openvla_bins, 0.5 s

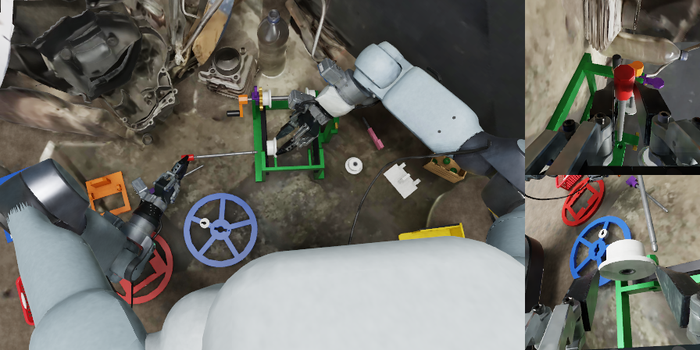R 39 -73 1028, -68 51 52, -5 -74 67, 49. L -197 -37 1089, 46 -79 40, -1 -46 -89, 16. Camera 1194, 0 -22 -98

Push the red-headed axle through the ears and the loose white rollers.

126 129 140 127 127 130 17 128 128 128 128 128 128 0
